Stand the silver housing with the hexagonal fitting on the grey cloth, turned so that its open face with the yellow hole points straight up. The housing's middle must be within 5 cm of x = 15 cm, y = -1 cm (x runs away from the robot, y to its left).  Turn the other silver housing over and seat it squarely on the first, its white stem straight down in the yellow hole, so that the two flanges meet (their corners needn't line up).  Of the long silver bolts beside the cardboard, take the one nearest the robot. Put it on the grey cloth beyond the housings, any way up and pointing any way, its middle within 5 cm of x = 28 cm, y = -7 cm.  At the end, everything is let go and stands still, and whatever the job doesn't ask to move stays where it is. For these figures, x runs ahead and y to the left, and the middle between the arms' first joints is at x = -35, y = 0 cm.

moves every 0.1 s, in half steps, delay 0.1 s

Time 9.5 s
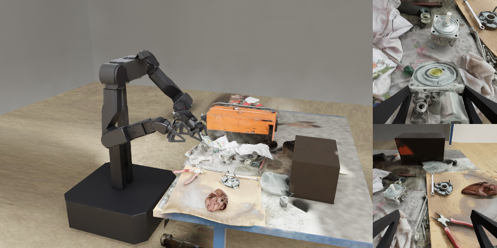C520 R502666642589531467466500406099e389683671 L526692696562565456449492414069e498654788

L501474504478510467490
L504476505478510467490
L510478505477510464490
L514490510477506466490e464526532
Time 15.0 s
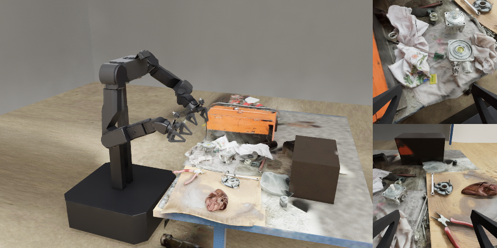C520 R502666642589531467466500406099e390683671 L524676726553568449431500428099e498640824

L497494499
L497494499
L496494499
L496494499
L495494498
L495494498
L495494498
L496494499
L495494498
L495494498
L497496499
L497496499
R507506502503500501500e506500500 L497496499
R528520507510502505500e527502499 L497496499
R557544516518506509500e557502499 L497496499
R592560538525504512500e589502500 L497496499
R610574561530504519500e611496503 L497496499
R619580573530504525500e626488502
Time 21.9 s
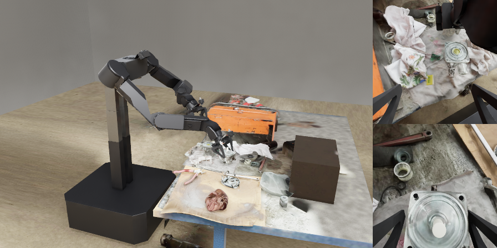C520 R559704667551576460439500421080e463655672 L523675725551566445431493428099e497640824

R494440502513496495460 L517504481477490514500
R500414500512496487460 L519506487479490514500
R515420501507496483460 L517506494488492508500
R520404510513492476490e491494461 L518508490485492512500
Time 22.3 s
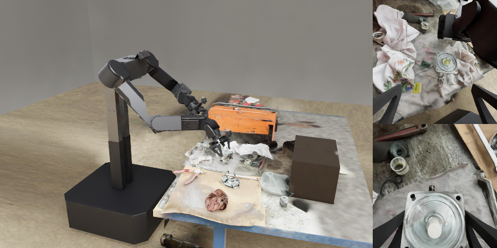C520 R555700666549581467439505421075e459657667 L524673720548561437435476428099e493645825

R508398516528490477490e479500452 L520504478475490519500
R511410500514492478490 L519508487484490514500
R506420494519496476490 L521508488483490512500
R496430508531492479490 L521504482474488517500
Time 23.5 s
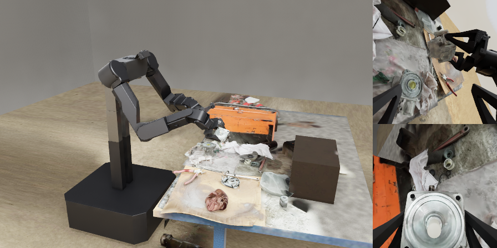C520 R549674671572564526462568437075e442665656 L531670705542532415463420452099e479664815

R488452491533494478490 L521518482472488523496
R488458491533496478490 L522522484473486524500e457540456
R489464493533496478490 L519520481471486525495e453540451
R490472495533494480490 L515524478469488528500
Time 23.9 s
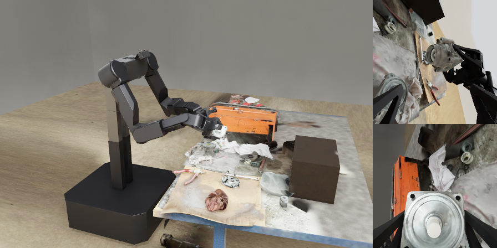C520 R547670670577547544474585454075e437669657 L533670700544519412477408469095e473671807

R494484500536494481490 L517524481471488525500
R496492501536494483490 L520526484473486526500
R496500506535494484490 L515528482473488526495
R498498505531494485490 L513526483474490524495
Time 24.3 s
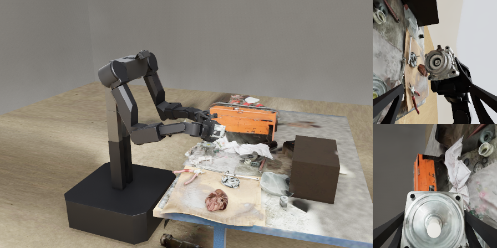C520 R544669670578526557487596475075e433672660 L535670695548506412493401490092e467676799

R499496504524496489490 L514526491483492519500
R499492504525496487490 L511526500493494511500
R498490507532494482490 L506522506498496507500
R500494506523498488490 L505520507500496506500
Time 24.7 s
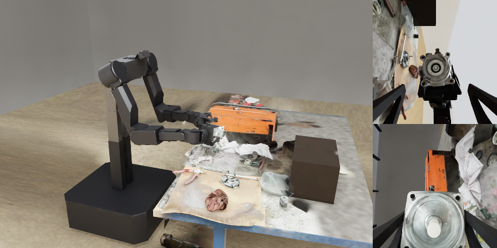C520 R543670671576508564495600493075e432674662 L536671692550500413500400500088e464678793

R502498506509500497490 L506512506501498504500
R501484504 L508504506501498502500
R505474502502500493490 L511496507501498497500
R505472502502500493490 L511496507
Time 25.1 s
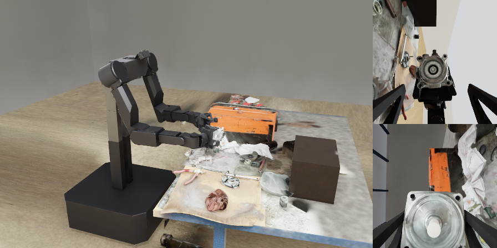C520 R543673671576504565495600499075e431674664 L536671692550500414500400500088e463678793

R505474502502500493490e503498497 L509502507
R505472502502502493490e503498497 L508502504
R504476501497500492490 L508502504
R502476499497500492490 L508502504
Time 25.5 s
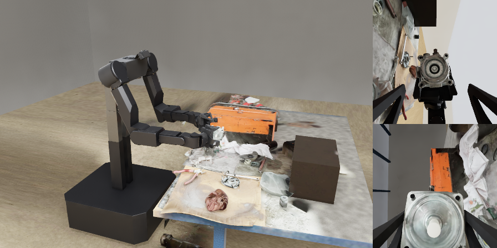C520 R543672672576503565496600501075e432674664 L536671692550500414500400500088e463678793

R501476496498500494490 L508502504
R501478497 L508502506
R501476497500500494490 L508500504
R503474497499500492490 L508500504
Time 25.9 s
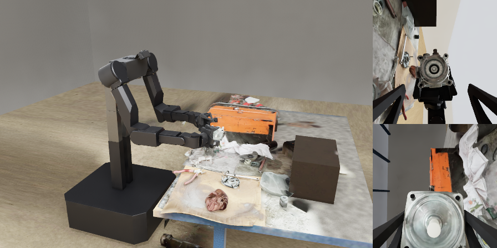C520 R543673672576503565496600500075e431674664 L536671692550500414500400500088e463678793

R501474497499500492490 L507498502
R501478497 L507498502
R501478497 L508498504
R501478497 L508498504
R502478499 L517496481499498503500
R501478497 L523494464499498504500
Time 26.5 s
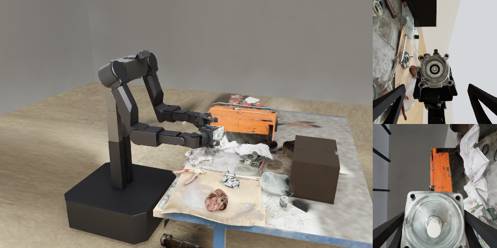C520 R543672672576502565497600500075e431674664 L537671692550500414500400500088e464678793

R502480499 L523496464
R502480499 L516498467
R502480499 L516510473
R502480499 L516510473
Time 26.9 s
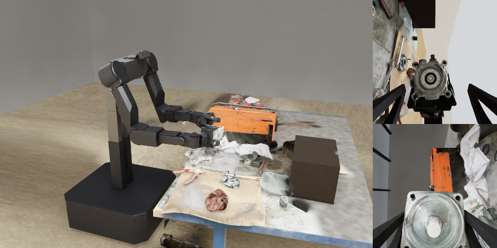C520 R543672672576502565497600500075e431674664 L541670687551501414501400500088e467677788

R502480499 L507504478
R502484499 L505504479
R504490499 L506508481
R504492499 L507506476
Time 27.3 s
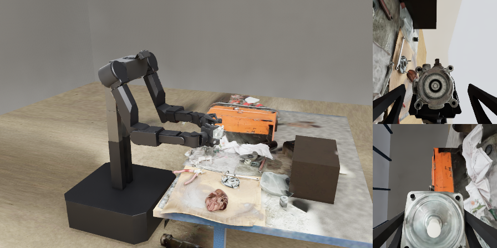C520 R543671672576501565498600500075e431674664 L543670685552501414502400499088e469676785

R504492499 L505504477
R504492499 L505504477
R504492499 L504506482
R504492499 L502504487
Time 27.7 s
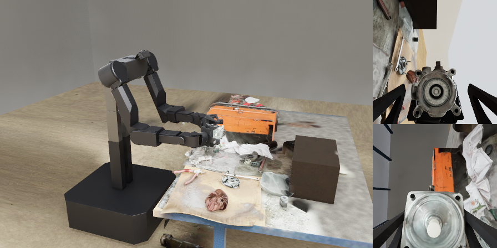C520 R543671672576501565498600500075e431674664 L544670682552501414502400500088e470676783

R502494499 L499504492
L497504492
L497504492
L497504492
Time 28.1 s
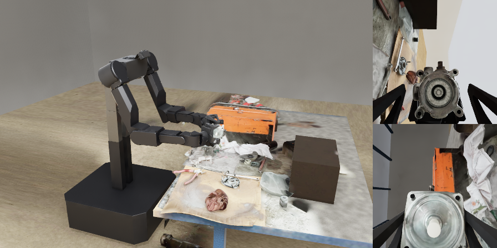C520 R543670672576501565499600500075e432674663 L545670682552501414502400499088e471675782

L497502492
L499502496
L499500498
hold
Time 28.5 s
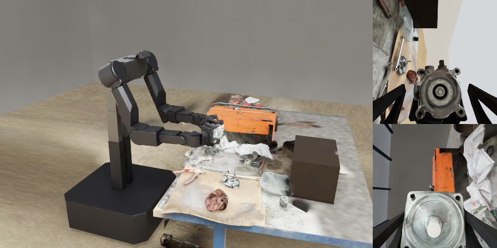C520 R543670672576501565499600500075e432674663 L544671681551502414502400499088e471675782

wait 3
L502494499501500502492
L501490497501500502492
L499484498497500499460
L497486499497500499460
L498492501498500501460
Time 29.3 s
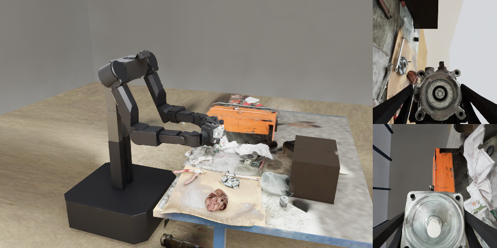C520 R543670672576501565499600500075e432674663 L545671681552502414503400499066e471675782

L496500501501500502460
L496500501501500502460
L496500501501500502460
hold
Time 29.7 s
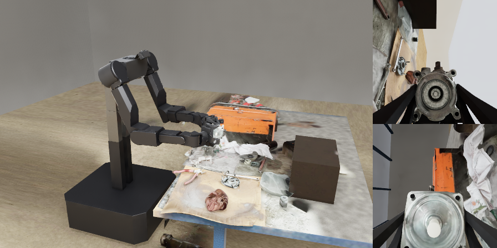C520 R543670671576501565499600500075e432674663 L545669681552502414502400499054e472675782

hold
hold
hold
hold
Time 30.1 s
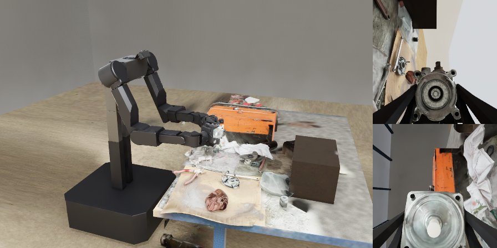C520 R543670671576501565499600500075e432674663 L545669681552502414502400499054e472675782

hold
hold
R501500502498500501526
R500500500498500501526
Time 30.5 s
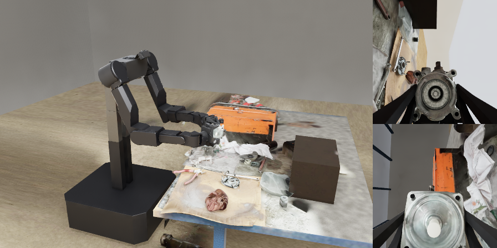C520 R543670671576501565499600500076e432674663 L545669681552502414502400499054e472675782

R500500500500500500523
R501508502 L500492500
R502510499 L500492500
R502512499 L500494500
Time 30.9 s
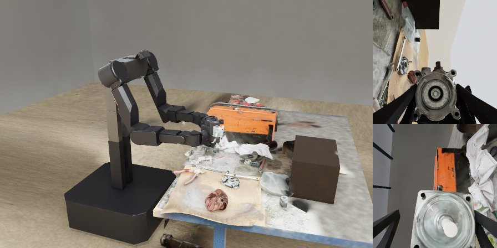C520 R543668672576500565501600499099e432674663 L545670681552504415504400497054e472675782

R500512500502500506500 L500496500
R500516500502500506500
R500518500
R500520500
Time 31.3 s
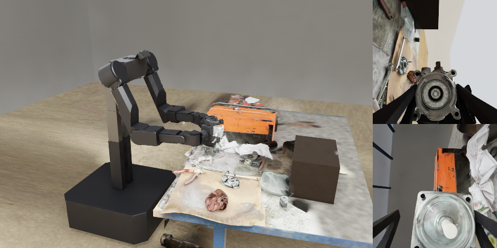C520 R543668672576500565501600499099e432674663 L545670681552503415503400498054e471675782

R500522500502500506500
R500524500503500508500
R500526500503500508500
R500528500503500508500
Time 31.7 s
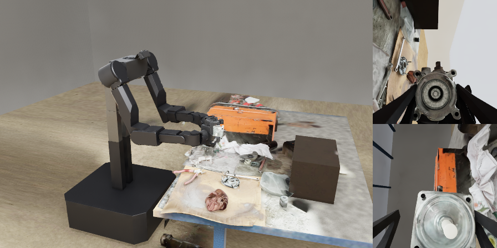C520 R543668672576499565502600499099e432674663 L545670681552503415503400498054e471675782

R500526500503500508500 Le509496507
R500528500503500508500 Le510496509
R500528500503500508500
R500526500503500508500 L501494497
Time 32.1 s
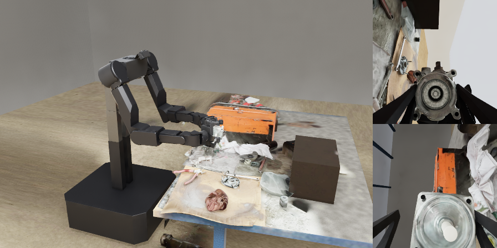C520 R543668672576499565502600499100e432674663 L544671681552504415504400498054e472675782

R500524500503502508500 L504492501
R500522500503500508500 L504492501
R498524501503500508500e495500491 L504492499
R498524501503500508500 L504492499
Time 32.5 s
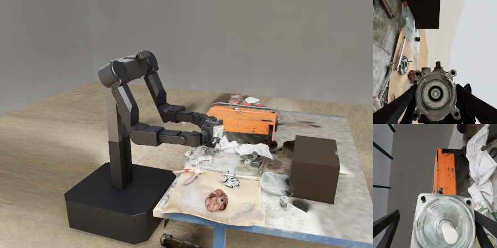C520 R544668671576499565502600499100e432674663 L544671681552504415504400498054e472675783

R498524501501500508500 L504492499
R498524501501500508500 L504492501
R496522501500500506500 L504492501
R496522501502500506500 L504492499
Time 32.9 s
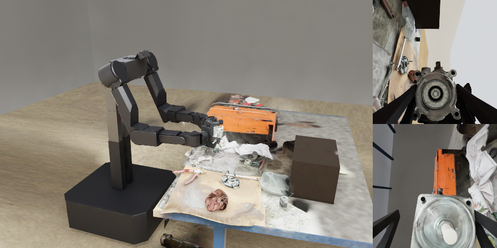C520 R544669671576499565502600499100e432674663 L544671681552504415504400498054e472675783

R496522501502500506500 L504490499
R496524501503500508500 L504492499
R496524501503500508500 L504492499
R496524501503500508500 L504492499
R474524481501500508500 L504492499
R451524462501500508500 L504492499
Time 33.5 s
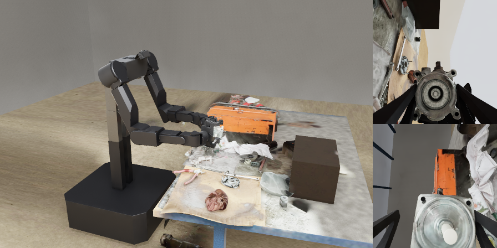C520 R544669671576499565502600500100e431674662 L544671681552504415504400498054e472675783

R437518446 L506492500
R429522442492502503492 L510492505
R429522449486502503492 L508490504
R433528460485500505500 L508486504
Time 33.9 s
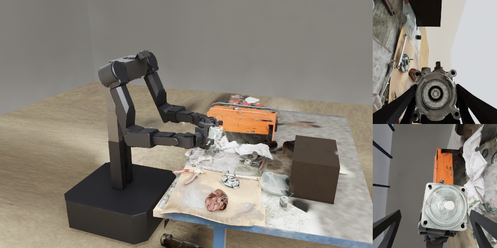C520 R535668664576500565502600497096e425675658 L543672680551505414505400497054e472675783

R431536467477500506489 L503482508509504490490
R430536469468500507489 L499480509524510483490
R425536473464498506483 L495462510527514476490
R428536476464496506490 L496444506524514472490
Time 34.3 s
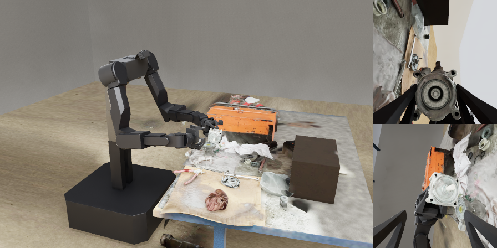C520 R522669656576512564504597477078e413675652 L543676682548516414501401483054e475673786

R432538481464496506484 L492440501524514472490
R433540483464498506490 L485444495525516474490
R437548490465498508484 L482450498526516476490
R445552494465498508489e438486473 L487454500526514476490
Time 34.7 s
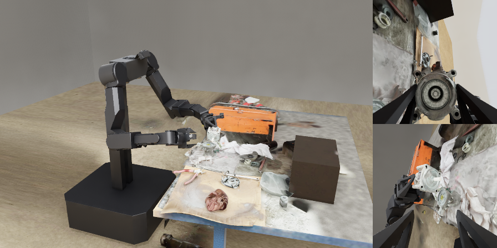C520 R510672652575528560505588452056e401674647 L541673684542530414486409462054e484667791

R456556503465496508483e450486477 L488454502526514476490
R459564504463496509490 L491456503526514476490
R469570513467496507485 L490456501525514474490
R471576521467496509490 L490458501526514476490
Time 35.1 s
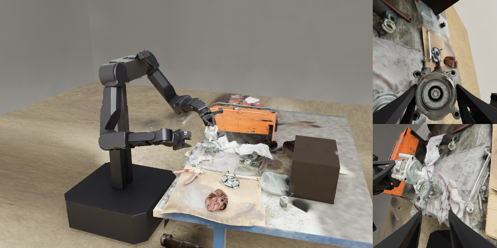C520 R505679651574543551506571430034e393672643 L539670685539544419472422444054e492660793

R475578519467496509484 L488460502526514478490
R475576519467496507489 L490460501526514476490e539454497
R478558510482498509495 L491462503527514476490e539454495
R479536507499500509500 L488468502527514480490
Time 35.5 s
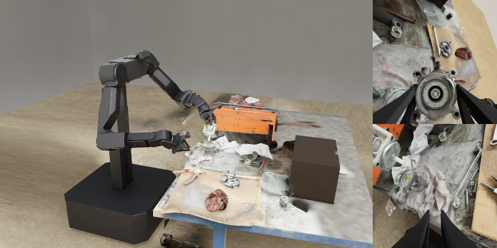C520 R503689655573555541508552415015e391672643 L537668687538557427457440432054e500651794

R494518496502504506500 L490468501526514478490
R502512495503504503500 L495470504527514476490
R501514496504504505500 L496478506528512477490
R497518497504502505500 L498484505529512479490
